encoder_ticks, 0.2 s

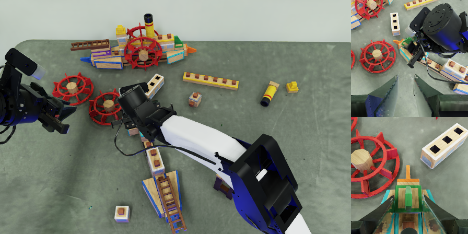R joints 46 136 111 -19 19 18, 485 98 64, 68 24 -69, 32 -95 0, 31. L joints -4 76 81 -54 22 25, 345 211 267, 56 -42 -71, -60 -80 0, 17. Camera 5 -8 708, 58 0 -81, 1 -100 0
2566,3600,3311,1830,2260,2258,31,1998,2907,2964,1436,2303,2334,17

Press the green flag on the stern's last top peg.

2567,3603,3299,1822,2256,2257,0,1998,2907,2964,1436,2303,2334,18
